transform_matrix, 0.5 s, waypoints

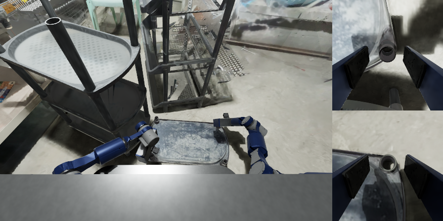R 619 -351 62, 48 4 -87, 5 -100 -1, 52. L 415 77 61, -3 -6 -100, -94 33 1, 53. Base. Camera 117 -1 925, 57 -1 -82, 0 -100 1
right matrix: 0.874 0.054 0.483 0.619 0.042 -0.998 0.036 -0.351 0.484 -0.011 -0.875 0.062; gripper: 0.052
left matrix: -0.327 -0.945 -0.025 0.415 -0.943 0.328 -0.056 0.077 0.061 0.006 -0.998 0.061; gripper: 0.053
base: 0.000 0.000 0.000

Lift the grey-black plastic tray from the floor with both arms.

right matrix: 0.874 0.055 0.482 0.621 0.042 -0.998 0.037 -0.351 0.483 -0.012 -0.875 0.044
left matrix: -0.326 -0.945 -0.024 0.416 -0.943 0.327 -0.056 0.077 0.061 0.005 -0.998 0.042
